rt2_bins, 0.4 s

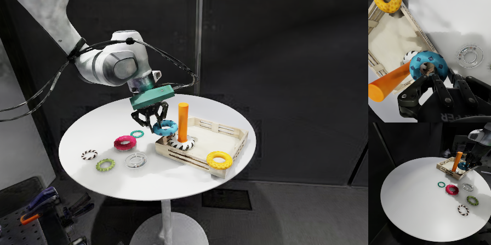R 577 79 125, 19 -7 -98, -91 36 -20, 29. Camera 189 -478 520, 61 63 -48, 72 -69 0

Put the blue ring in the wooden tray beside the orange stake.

0 128 127 117 128 127 128 254
